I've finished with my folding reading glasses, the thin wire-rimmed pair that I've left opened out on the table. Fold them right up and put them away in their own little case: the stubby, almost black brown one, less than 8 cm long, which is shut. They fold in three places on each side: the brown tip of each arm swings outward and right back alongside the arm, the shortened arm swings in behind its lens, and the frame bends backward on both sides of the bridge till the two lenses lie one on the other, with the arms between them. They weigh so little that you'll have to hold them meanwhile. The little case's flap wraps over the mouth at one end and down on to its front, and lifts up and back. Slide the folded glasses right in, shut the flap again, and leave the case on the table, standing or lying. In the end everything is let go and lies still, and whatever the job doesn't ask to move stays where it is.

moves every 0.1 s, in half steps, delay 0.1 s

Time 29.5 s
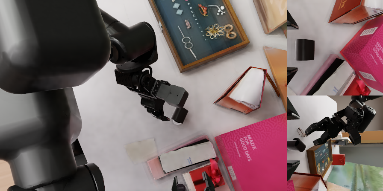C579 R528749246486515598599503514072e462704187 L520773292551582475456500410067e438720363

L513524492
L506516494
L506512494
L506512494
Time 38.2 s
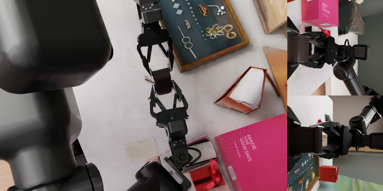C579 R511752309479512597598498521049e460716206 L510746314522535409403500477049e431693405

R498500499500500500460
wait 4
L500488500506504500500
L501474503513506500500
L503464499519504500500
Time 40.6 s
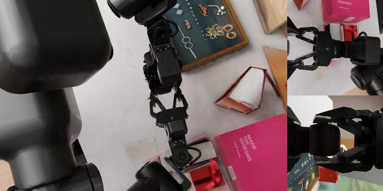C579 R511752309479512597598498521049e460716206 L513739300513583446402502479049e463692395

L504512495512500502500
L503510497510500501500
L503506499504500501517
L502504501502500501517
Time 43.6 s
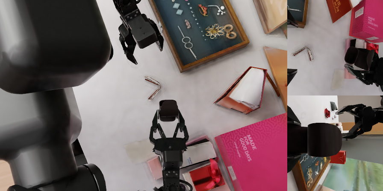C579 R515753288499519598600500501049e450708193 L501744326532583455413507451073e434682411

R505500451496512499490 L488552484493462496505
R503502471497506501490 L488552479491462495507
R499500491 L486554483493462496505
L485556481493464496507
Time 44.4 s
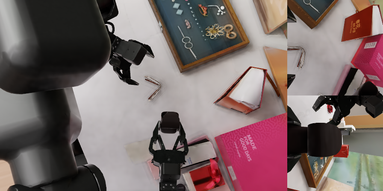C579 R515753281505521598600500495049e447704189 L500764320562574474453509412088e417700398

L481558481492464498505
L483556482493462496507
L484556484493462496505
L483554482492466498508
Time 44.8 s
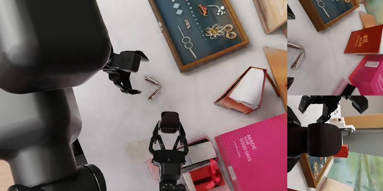C579 R515753281505521598600500495049e447704189 L500774317572569489479506402096e410708387

L485546487495472496505
L488536490497476497500
L489524494498486499500
L493518496498490499500
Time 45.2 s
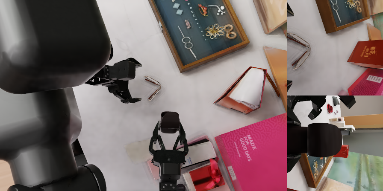C579 R515753281505521598600500495049e447704189 L498781314575566500498502400102e405713376

L496516499499488497500
L495518496498488499500e483508467
L492516498498488499500
L494516500498488499500
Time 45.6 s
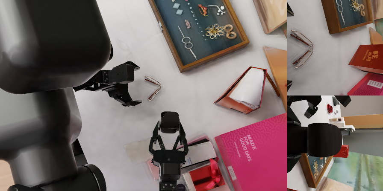C579 R515753281505521598600500495049e447704189 L498784313576565505505501400102e403715371

L494516500500488500500
L498514499501490498500
L498508499
L495504503
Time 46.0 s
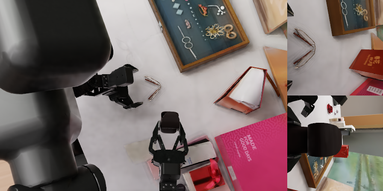C579 R515753281505521598600500495049e447704189 L498787313576565509512500401102e402716366

L497500503
L497500503
hold
hold
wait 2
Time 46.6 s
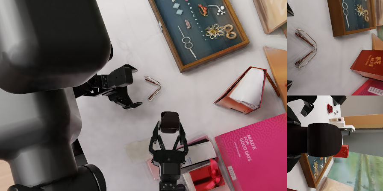C579 R515753281505521598600500495049e447704189 L497787313576565510512500401102e402716366

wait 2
L516514501500498500500
L529524503
L533524502500496500500
L528520505
L521516500
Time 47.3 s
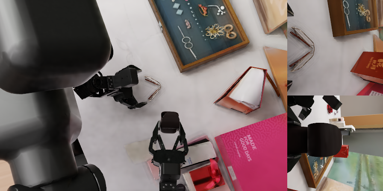C579 R515753281505521598600500495049e447704189 L501791313575565511515501401102e405718363

L518514504
L515510500
L515508500
L515508500
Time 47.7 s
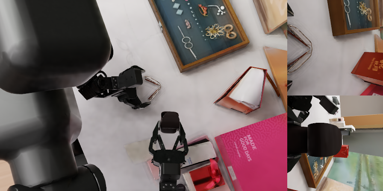C579 R515753281505521598600500495049e447704189 L504793314575565512515501401102e407719362

L514510502
L514510502
L511506499
L509502499
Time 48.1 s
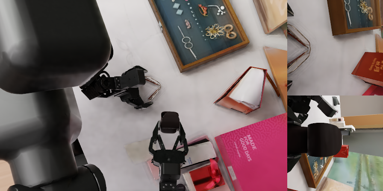C579 R515753281505521598600500495049e447704189 L506795314575565512515501401102e408719361

L504500499
hold
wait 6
L503502499500500500490
L504502499500500500490
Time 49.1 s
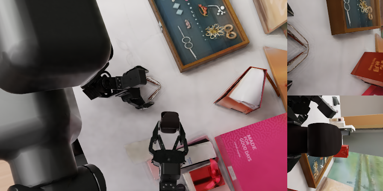C579 R515753281505521598600500495049e447704189 L507795314575565512515500401101e409719361

L503498499500500500483
L498496499500500500488
L494494498500500500482
L490494499500500500488
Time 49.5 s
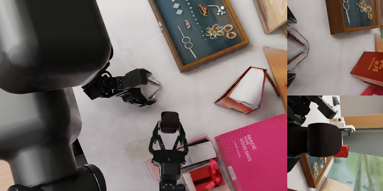C579 R515753281505521598600500495049e447704189 L507795314576564511515500401083e409719361

L488496498500500500480
L488496498499500502485
L489496496499500502477
L489496496500500500484
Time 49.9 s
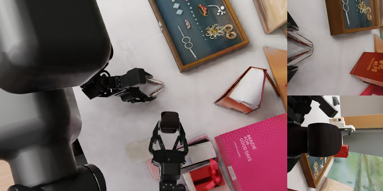C579 R515753281505521598600500495049e447704189 L506794314575565511515500401060e408719361

L490498497500500500477
L490498497500500500484
L492498498500500500478
L492498498500500500485
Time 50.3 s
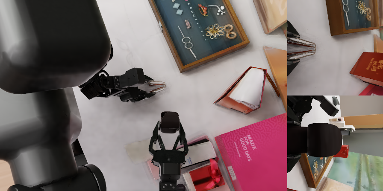C579 R515753281505521598600500495049e447704189 L505793314576564511515500401034e408719362

L494498498500500500468
L494500498500500500475
L494500498502500501479
L495500496502500501480
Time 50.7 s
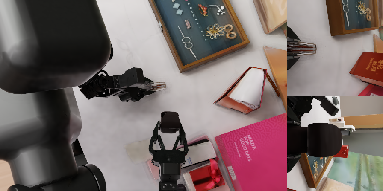C579 R515753281505521598600500495049e447704189 L505793314576564512515500401021e407719362

L497500497499500502480
hold
hold
hold
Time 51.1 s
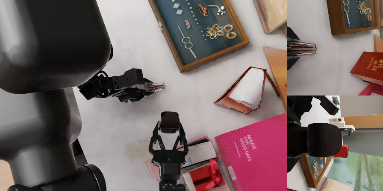C579 R515753281505521598600500495049e447704189 L504793314575565511515500401021e407718362

hold
L497472510
L496442518
L500426521
L500448513
L501464509510510495490
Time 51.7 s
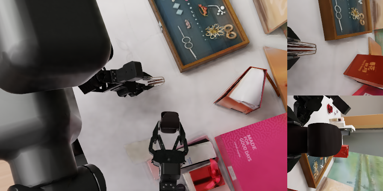C579 R515753281505521598600500495049e447704189 L504783317575565512515500401021e405716368

L501468509519522492490
L506466508524526491490
L509468505526528491490
L508468502526528490490
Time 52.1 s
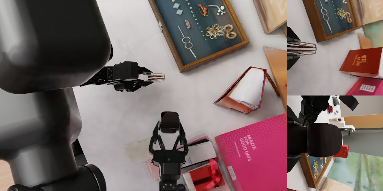C579 R515753281505521598600500495049e447704189 L504777319579560510501514401021e406714374

L508468507526528490490e511486533
L507470504526528491490
L508470507524528491490
L509468505525528489490
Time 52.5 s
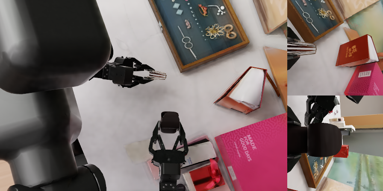C579 R515753281505521598600500495049e447704189 L505771320584553504484533407021e408711381

L508468507526528490490
L507470504526528491490
L506470506526528490490
L507470504526528490490
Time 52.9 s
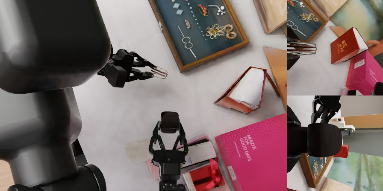C579 R515753281505521598600500495049e447704189 L506765322588547497469552420021e412707389

L507470504526528491490
L506468506526528491490
L506470506526528490490
L506472506526528490490
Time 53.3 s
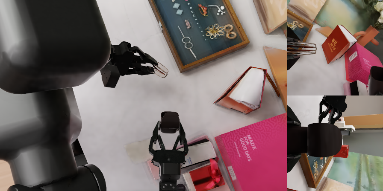C579 R515753281505521598600500495049e447704189 L507760323589543488459568439021e417702396

L505472506528528492490
L506470508528528492490
L506470506526528491490
L506472508526528490490e508468528
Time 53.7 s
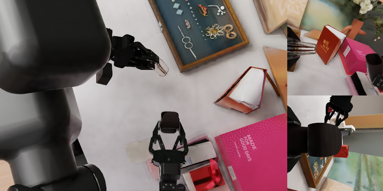C579 R515753281505521598600500495049e447704189 L508754325589541478454580463021e420696403

L504472508526528490490e505466525
L504474508526526491490
L506472508526526491490
L506472508526528491490
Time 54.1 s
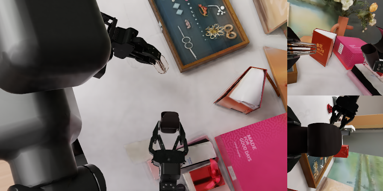C579 R515753281505521598600500495049e447704189 L508749326586540468455588488021e422689408

L505472510528528490490
R496502518 L507472511528526490490
R495502536 L505472510526526491490
R493500548 L507472511526526490490
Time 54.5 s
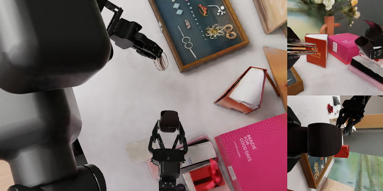C579 R515754283505521598600500495049e447705190 L509743328581542459461591515021e422681412

R495500549 L509470511526526490490
R493502548 L507472511526526490490
R496502547 L509470511526526490490
R496500547 L511470512528526490490
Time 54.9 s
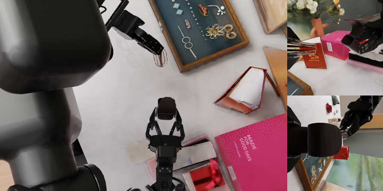C579 R513755292505521598600500495049e446708194 L509738329575545452472588538021e421673416

R496500547 L511466512529526488490
R493500548 L512470510527526488490
R495500549 L510474507526528490490
R495500549 L510480507526526490490
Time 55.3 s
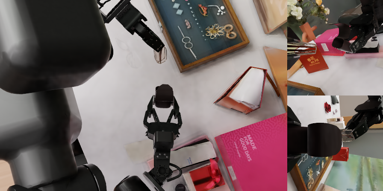C579 R512755301505521598600500495049e446711198 L509733330568551446487580559021e421667417

R496500547 L514482509527526488490
R497500529 L512490495519518492490
R501500511 L514494488514510494490
L507506477508506496490
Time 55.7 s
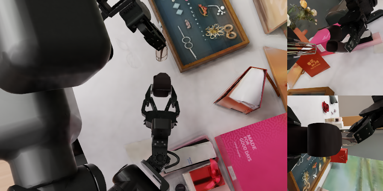C579 R510755308505520598600500495049e447713202 L511731330562556445501570572021e423665418

L505510478
L501516484
L498516487
L499514489
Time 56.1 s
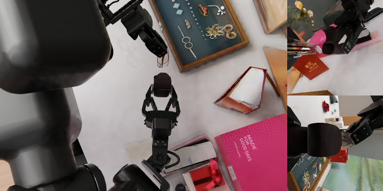C579 R511756308505521598600500495049e447713202 L512733326562555445504568573021e426668417

L499512489
L501512490
L501512490
L500510494
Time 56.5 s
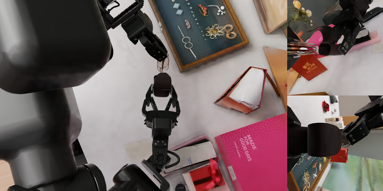C579 R511756308505521598600500495049e447713202 L512735323562555445504568573021e428670417

L499506497
L500504500e494508498
Le494508498
hold
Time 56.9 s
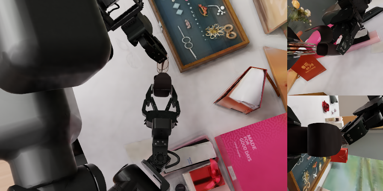C579 R511756308505521598600500495049e447713202 L512736322562556445504568573021e428672416

hold
hold
hold
hold
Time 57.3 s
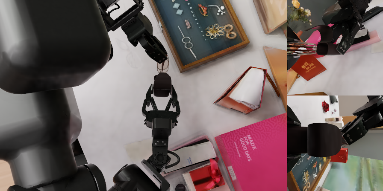C579 R511756308505521598600500495049e447713202 L512736323562556445504568573021e428672416

hold
hold
L498510493497500501490
L498520487496498501490
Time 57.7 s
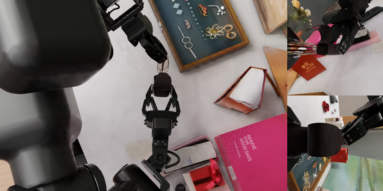C579 R511756308505521598600500495049e447713202 L512736322562556445504568573021e428673416

L496524480
L493528477
L495526477
L495524482
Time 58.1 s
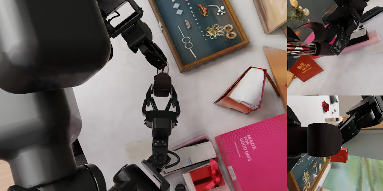C579 R511756308505521598600500495049e447713202 L512740319563555445503569572021e430677414

L497518484
L499512491
L498508493
L498510493
